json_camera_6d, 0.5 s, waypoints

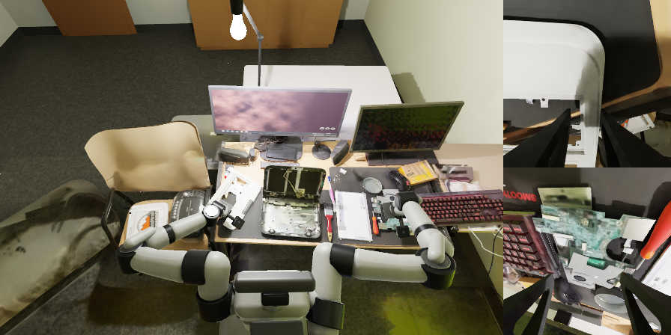R 615 195 1154, 37 31 88, -93 17 33, 73. L -142 230 1213, -13 47 87, -50 73 -47, 31. Camera 1156, -1 -57 -82
{"right": {"position": [0.615, 0.195, 1.154], "rotation": [0.049, 0.934, -0.354, -0.929, 0.172, 0.326], "gripper": 0.073}, "left": {"position": [-0.142, 0.230, 1.213], "rotation": [0.859, 0.492, -0.144, -0.496, 0.730, -0.470], "gripper": 0.031}}

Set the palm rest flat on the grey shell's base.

{"right": {"position": [0.615, 0.195, 1.154], "rotation": [0.047, 0.933, -0.357, -0.929, 0.172, 0.326], "gripper": 0.073}, "left": {"position": [-0.142, 0.234, 1.215], "rotation": [0.858, 0.490, -0.151, -0.497, 0.721, -0.484], "gripper": 0.032}}
